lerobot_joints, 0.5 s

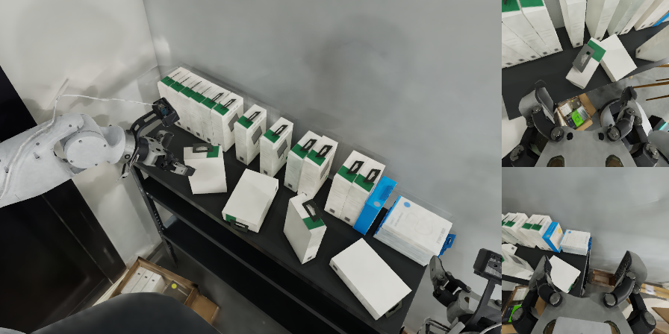R joints -52 -74 88 -121 -71 5 76, 557 -238 248, 95 14 -29, 15 -99 -1, 120. L joints -36 -3 29 -99 -8 -10 -40, 508 404 168, 69 -33 -65, -35 -93 10, 119. Camera 163 -51 812, 51 36 -78, 58 -82 0
{"right_j1.pos": -51.5, "right_j2.pos": -74.5, "right_j3.pos": 88.2, "right_j4.pos": -120.7, "right_j5.pos": -70.8, "right_j6.pos": 4.8, "right_j7.pos": 75.9, "right_grip.pos": 100, "left_j1.pos": -36.4, "left_j2.pos": -2.7, "left_j3.pos": 28.7, "left_j4.pos": -99.2, "left_j5.pos": -8.3, "left_j6.pos": -10.0, "left_j7.pos": -40.3, "left_grip.pos": 99}

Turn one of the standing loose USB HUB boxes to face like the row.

{"right_j1.pos": -51.5, "right_j2.pos": -74.5, "right_j3.pos": 88.2, "right_j4.pos": -120.7, "right_j5.pos": -70.8, "right_j6.pos": 4.8, "right_j7.pos": 75.9, "right_grip.pos": 100, "left_j1.pos": -38.6, "left_j2.pos": -8.1, "left_j3.pos": 26.8, "left_j4.pos": -109.7, "left_j5.pos": -11.2, "left_j6.pos": 25.8, "left_j7.pos": -45.2, "left_grip.pos": 100}
